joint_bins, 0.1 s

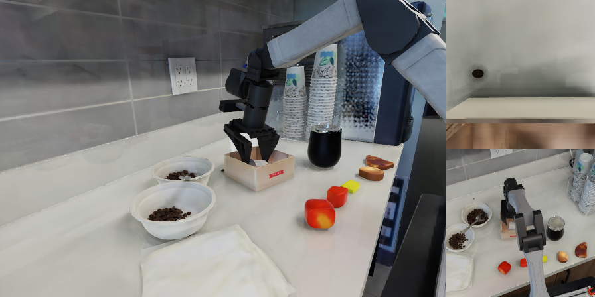R joints -3 132 111 -54 -1 10, 466 -14 41, 26 0 -97, -22 -97 -6, 61. Camera 103 481 280, 66 -68 -31, -72 -69 -4

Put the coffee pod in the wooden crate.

129 122 131 121 128 128 210
